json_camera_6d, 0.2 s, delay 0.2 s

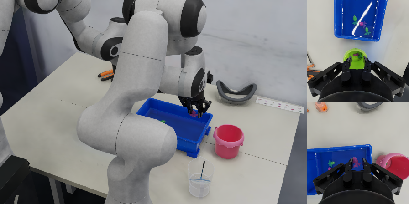R 169 42 1617, 11 67 73, 88 28 -38, 30. L -125 -33 1669, 0 82 57, -30 55 -78, 40. Camera 1130, 0 -80 -60
{"right": {"position": [0.169, 0.042, 1.617], "rotation": [0.463, -0.687, 0.560, 0.880, 0.280, -0.385], "gripper": 0.030}, "left": {"position": [-0.125, -0.033, 1.669], "rotation": [0.954, 0.175, -0.242, -0.299, 0.545, -0.783], "gripper": 0.040}}

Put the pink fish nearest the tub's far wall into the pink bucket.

{"right": {"position": [0.256, 0.071, 1.552], "rotation": [0.471, -0.578, 0.667, 0.882, 0.279, -0.381], "gripper": 0.000}, "left": {"position": [-0.038, 0.029, 1.640], "rotation": [0.998, -0.032, 0.046, 0.056, 0.465, -0.884], "gripper": 0.040}}
